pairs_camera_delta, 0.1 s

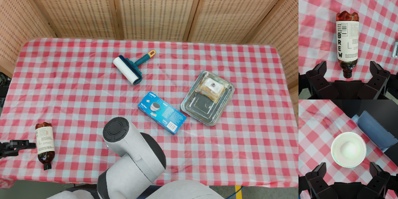R -26 229 745, 17 48 86, -71 66 -23, 85. L -467 188 724, 36 23 91, 89 -37 -26, 85. Camera 874, 1 -35 -94

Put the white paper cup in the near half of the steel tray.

R: position x=+10 y=+21 z=+16 rotation rx=-1.2 ry=-0.2 rz=+0.5 | L: position x=+0 y=+0 z=+0 rotation rx=+0.1 ry=-0.1 rz=-0.1 grip=-1
